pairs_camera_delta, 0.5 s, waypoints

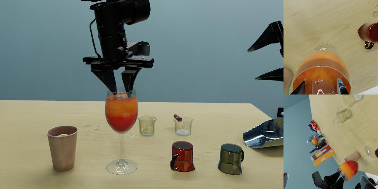R 291 -80 650, -76 31 57, 5 91 -42, 82. L -46 -5 588, 13 88 46, 89 11 -45, 37. Camera 320, 0 -97 -23

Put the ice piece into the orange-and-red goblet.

R: position x=+0 y=+0 z=+0 grip=+1 | L: position x=+1 y=-12 z=-4 rotation rx=+0.0 ry=+0.1 rz=-0.4 grip=-2
